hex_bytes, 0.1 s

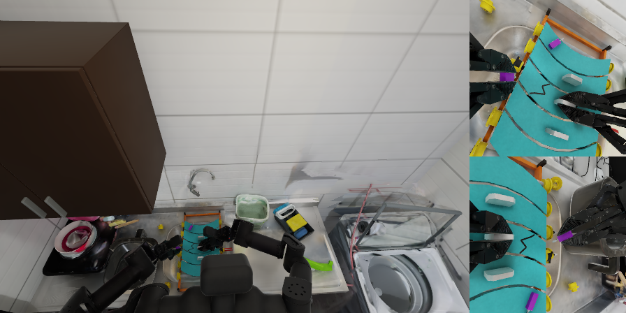R -166 1270 483, -70 71 -6, -9 0 100, 8. L -294 1245 469, 26 87 42, 47 26 -84, 14. Camera 1352, 2 72 70, 100 -3 0

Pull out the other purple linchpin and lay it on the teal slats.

8038017FD800800800FFF84A7F48218458DA716FFF
